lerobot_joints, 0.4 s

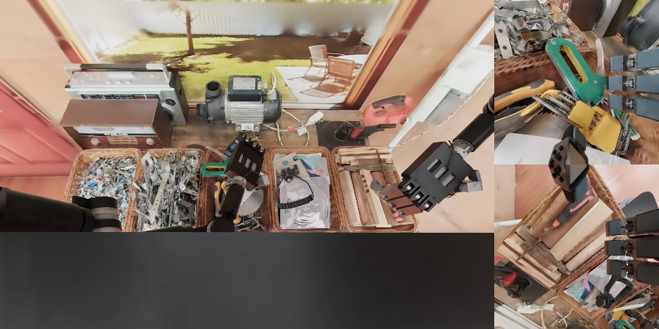R joints 124 -16 -119 -75 -43 -119 63, 289 -480 202, 38 -8 -92, 9 -99 12, 60, tips -113 -58 135, -121 -126 136, -96 -146 136, -73 -166 129. L joints -97 -96 -38 45 -83 55 -84, 410 18 67, -2 47 -88, 94 30 13, 66, tips -111 58 136, -124 131 135, -100 153 136, -76 172 128. Torso joints 109. Base. Head 0 63. Camera 42 0 864, 45 -1 -89, 0 -100 1
{"right_j1.pos": 124.0, "right_j2.pos": -15.6, "right_j3.pos": -119.2, "right_j4.pos": -75.4, "right_j5.pos": -43.3, "right_j6.pos": -119.2, "right_j7.pos": 63.1, "right_grip.pos": 53, "right_thumb_x.pos": -112.8, "right_thumb_y.pos": -58.4, "right_thumb_z.pos": 135.4, "right_index_x.pos": -120.7, "right_index_y.pos": -126.4, "right_index_z.pos": 136.2, "right_middle_x.pos": -96.1, "right_middle_y.pos": -145.7, "right_middle_z.pos": 135.7, "right_ring_x.pos": -73.0, "right_ring_y.pos": -165.8, "right_ring_z.pos": 128.7, "left_j1.pos": -97.1, "left_j2.pos": -96.2, "left_j3.pos": -38.1, "left_j4.pos": 44.6, "left_j5.pos": -83.1, "left_j6.pos": 54.9, "left_j7.pos": -83.7, "left_grip.pos": 58, "left_thumb_x.pos": -110.6, "left_thumb_y.pos": 58.4, "left_thumb_z.pos": 136.0, "left_index_x.pos": -123.8, "left_index_y.pos": 131.3, "left_index_z.pos": 135.2, "left_middle_x.pos": -100.4, "left_middle_y.pos": 152.7, "left_middle_z.pos": 135.6, "left_ring_x.pos": -76.4, "left_ring_y.pos": 171.7, "left_ring_z.pos": 127.9, "t1.pos": 109.0, "forward.pos": 0.0, "left.pos": 0.0, "turn_left.pos": 0.0, "pan.pos": 0.0, "tilt.pos": 63.0}

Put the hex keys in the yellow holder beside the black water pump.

{"right_j1.pos": 124.0, "right_j2.pos": -15.6, "right_j3.pos": -119.2, "right_j4.pos": -75.4, "right_j5.pos": -43.3, "right_j6.pos": -119.2, "right_j7.pos": 63.1, "right_grip.pos": 53, "right_thumb_x.pos": -112.8, "right_thumb_y.pos": -59.1, "right_thumb_z.pos": 134.9, "right_index_x.pos": -120.6, "right_index_y.pos": -126.2, "right_index_z.pos": 136.2, "right_middle_x.pos": -96.7, "right_middle_y.pos": -146.4, "right_middle_z.pos": 135.7, "right_ring_x.pos": -72.6, "right_ring_y.pos": -165.3, "right_ring_z.pos": 128.7, "left_j1.pos": -97.3, "left_j2.pos": -96.5, "left_j3.pos": -38.1, "left_j4.pos": 43.3, "left_j5.pos": -82.5, "left_j6.pos": 55.1, "left_j7.pos": -84.7, "left_grip.pos": 58, "left_thumb_x.pos": -110.6, "left_thumb_y.pos": 58.9, "left_thumb_z.pos": 135.7, "left_index_x.pos": -123.6, "left_index_y.pos": 131.1, "left_index_z.pos": 135.1, "left_middle_x.pos": -101.0, "left_middle_y.pos": 153.4, "left_middle_z.pos": 135.5, "left_ring_x.pos": -76.9, "left_ring_y.pos": 172.3, "left_ring_z.pos": 127.8, "t1.pos": 109.0, "forward.pos": 0.0, "left.pos": 0.0, "turn_left.pos": 0.0, "pan.pos": 0.0, "tilt.pos": 63.0}
